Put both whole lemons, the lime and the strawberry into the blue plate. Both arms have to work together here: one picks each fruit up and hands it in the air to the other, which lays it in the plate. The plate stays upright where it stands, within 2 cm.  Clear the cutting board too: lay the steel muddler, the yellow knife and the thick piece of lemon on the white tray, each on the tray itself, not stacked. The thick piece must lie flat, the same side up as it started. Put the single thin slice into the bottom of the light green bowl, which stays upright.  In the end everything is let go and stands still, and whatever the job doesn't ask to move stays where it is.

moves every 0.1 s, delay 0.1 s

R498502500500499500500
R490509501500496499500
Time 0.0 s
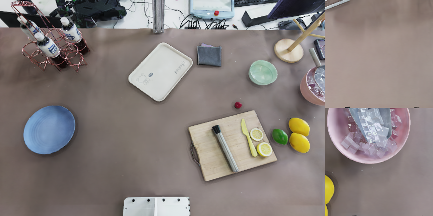C570 R700658303508600498600492506088 L281651301500600506600500503088

R479519501501492498500
R465531500502487497500
R449541498503483496500
R434549494505478497500
R420553488506475499500
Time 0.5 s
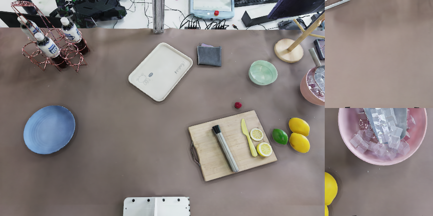C570 R691666303511599501598489517088 L281651301500600506600500503088

R408555480507473502500
R400553471507473505500
R395548462507473508500
R396541455506475511500
R401533450505477512500
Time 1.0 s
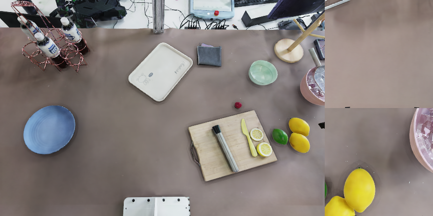C570 R660684295504599511589491545088 L281651301500600506600500503088

R412524449504481513500
R427517454503485512500
R446510463502489510500
R465505475501493507500
R479502485500496504500
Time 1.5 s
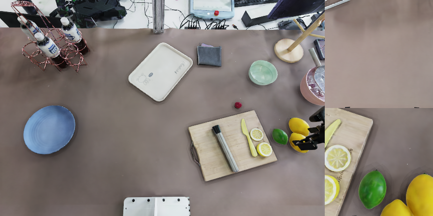C570 R640689283492599514582498557088 L281651301500600506600500503088

R489501492500498502500
R495500496
R497500498
hold
hold
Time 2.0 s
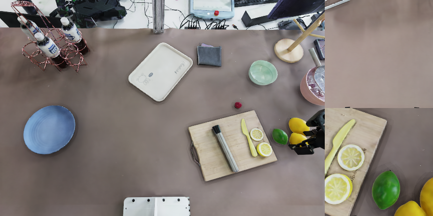C570 R638689281490599514581500559088 L281651301500600506600500503088

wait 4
R497519508500498500500
R487553522500496500500
R480570529500494500500
R481562526500495500500
R485545518500496500500
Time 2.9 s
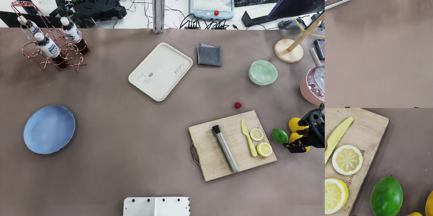C570 R635700286490599514579500561088 L281651301500600506600500503088

R491526511
R495513506
R497506503
R498503502
R499502501
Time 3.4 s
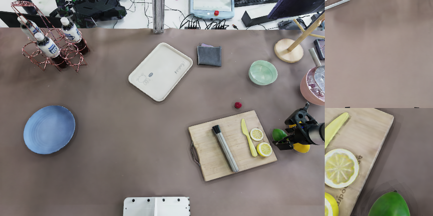C570 R633707288490599513578500563088 L281651301500600506600500503088

hold
hold
hold
hold
hold
R500499500500500500460
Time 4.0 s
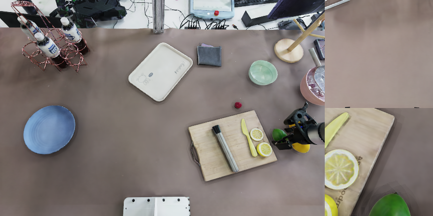C570 R632707288490599513578500563088 L281651301500600506600500503088

R500499500500500500460
R500499500500500500460
hold
R501499499500501500460
R501500500500501500460
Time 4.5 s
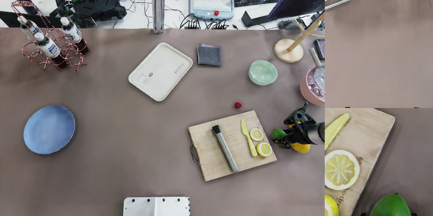C570 R632707288489599513578500563056 L281651301500600506600500503088

R501494500500501500460
R500488500500500500460
R500482500500500500460
R500479500
R500477500
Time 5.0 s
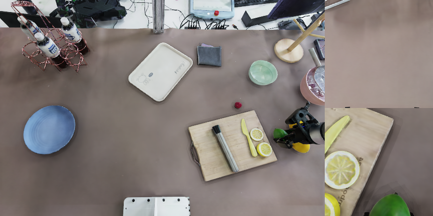C570 R632704288490599514578500563056 L281651301500600506600500503088

R500476500
R500478500
R500483500
R500489500
R500494500
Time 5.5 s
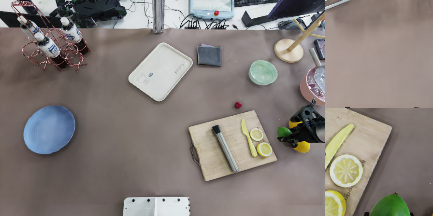C570 R633697288490599513578500563056 L281651301500600506600500503088

R499497500
hold
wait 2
R486500506502499502490
R447497521507499506490
R387489538513498514490
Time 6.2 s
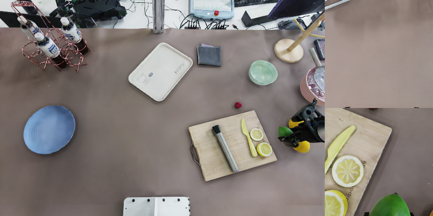C570 R631697289489598514578500563056 L281651301500600506600500503088

R392489536512498514490
R337475542517498523490
R370478530513499519490
R400482520510499515490
R357465517512501523490
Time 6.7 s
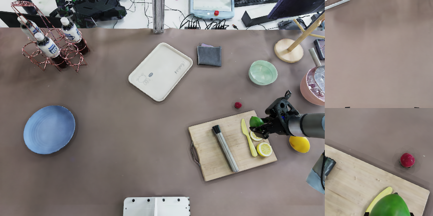C570 R594692301472592528576504565056 L281651301500600506600500503088

R385470512509501519490
R328444507511503531490
R361452502508502526490
R394462499506502520490
R367441490505503528490
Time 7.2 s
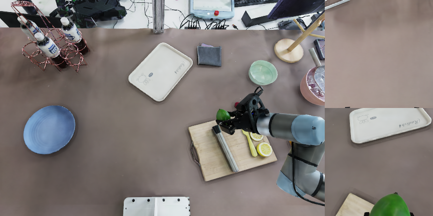C570 R554680304452579537575515564056 L281651301500600506600500503088

R397452490504503522490
R366428481503505532490
R397442483502504525490
R391432477500505529490
R409439478499504525490
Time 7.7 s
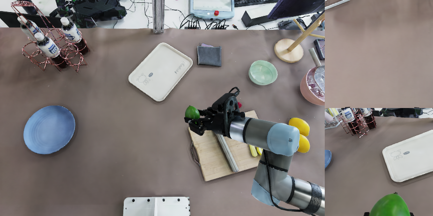C570 R518662300433561543571534562056 L281651301500600506600500503088

R433453483499503519490
R457468488499502512490
R476482493500501507490
R487491496500500504490
R493495497
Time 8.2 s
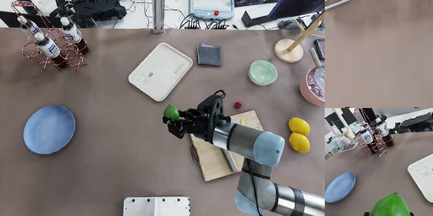C570 R505652297427553544567543560056 L281651301500600506600500503088

R496498498
R498500499
hold
hold
hold
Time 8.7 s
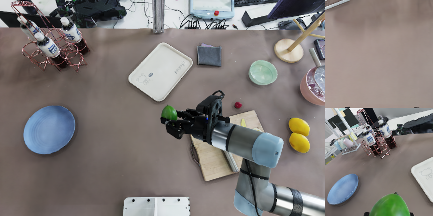C570 R504652296426551544566544561056 L281651301500600506600500503088

L506500504501504500500
L525499514503514501500
L555497527507529502500
L593495539511546503500
L632492544516563503500
L613493535513553502500
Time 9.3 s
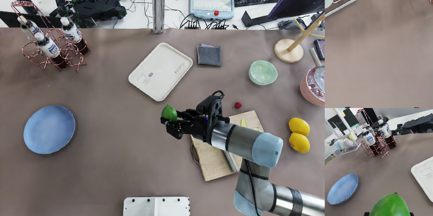C570 R504652296426551543566544561056 L296650308501599512597502477088

L640490527516562501500
L606492516512546500500
L635488507516555498500
L604490502512542497500
L631485491515552495500
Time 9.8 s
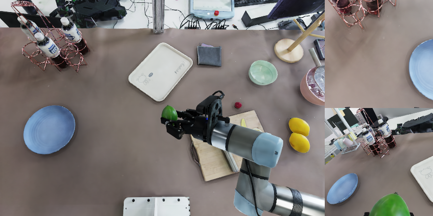C570 R504652296426552543566544561056 L333648315511596524569510429088

L601488490512539496500
L621482478515547494500
L628477468516549492500
L603480471513540493500
L598479467512538492500
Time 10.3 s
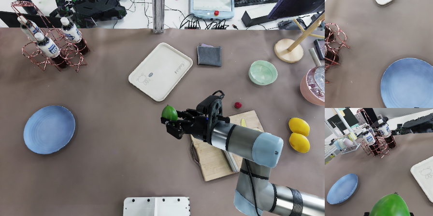C570 R504652296426552544566544561056 L371642309531591528526520406088

L575482471510529493500
L552487478507520495500
L533491486505513496500
L518495492503507498500
L509497496501503499500
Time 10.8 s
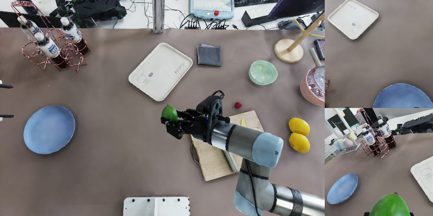C570 R504652296426552544566544561056 L386639303541587527508526404088

L504498498
L502499499
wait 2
L504501502501502499500
L516505508503507498500
L535511517506515496500
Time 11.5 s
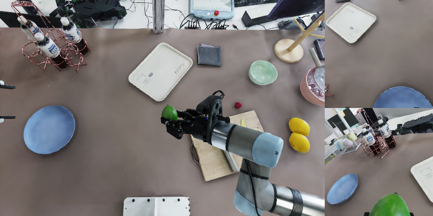C570 R504652296426552544566544561056 L388638302543586527506527404088

L558518526509525493500
L583522532513534490500
L607525534517542486500
L629525530520549483500
L605519522517539486500
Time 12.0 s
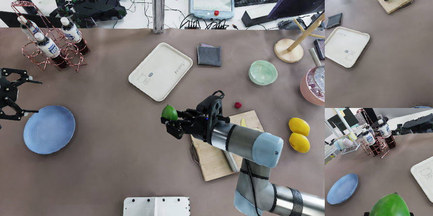C570 R504652296426552544566544561056 L410644311558579521480539410088

L617517514519542484500
L627513505521544481500
L602509502517535484500
L614506494519538481500
L620501485520539479500
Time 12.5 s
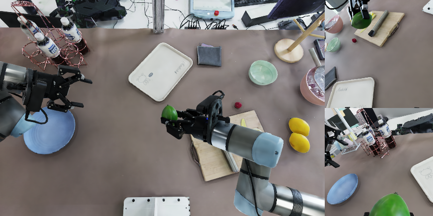C570 R504652296426552544566544561056 L445648314577564505454560435088

L628497476522541477500
L602496479518532481500
L598493474517530481500
L587491472516527482500
L578491472514524483500
